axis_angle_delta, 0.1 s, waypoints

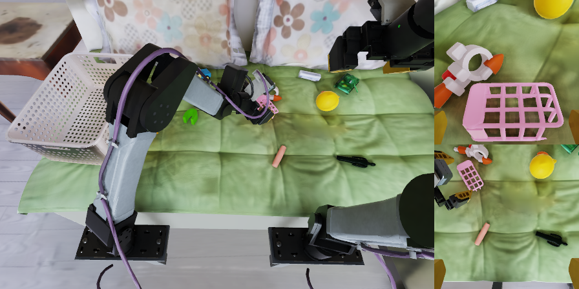R 278 -276 310, 45 0 -89, 0 -100 0, 93. L 439 -141 50, 47 -74 -48, -87 -49 -11, 93. Camera -83 1 570, 55 1 -83, 2 -100 0

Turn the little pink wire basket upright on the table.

left position: 0.1 -0.1 -0.2; rotation: 0.42 -0.40 0.81 0.8
